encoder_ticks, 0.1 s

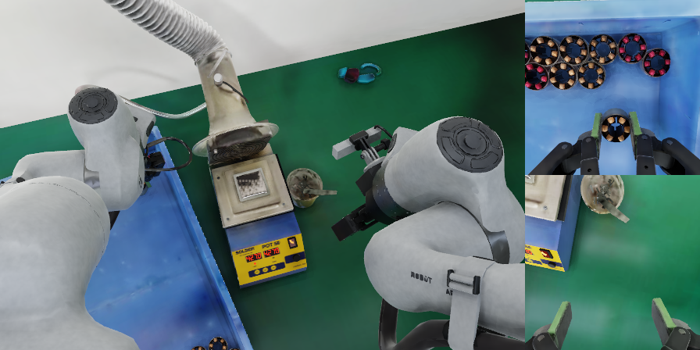R joints 6 -11 4 -154 4 157 -5, 459 -223 173, 23 5 -97, 25 -97 1, 90. L joints -21 43 10 -95 -5 147 -18, 714 162 49, 18 2 -98, 17 -99 1, 35. Camera 184 39 893, 49 -14 -86, -28 -96 0
2119,1928,2095,297,2091,3831,1986,90,1813,2536,2157,968,1992,3724,1845,35

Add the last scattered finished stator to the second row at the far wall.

2119,1928,2095,297,2091,3831,1986,90,1814,2617,2159,1063,1991,3695,1829,0
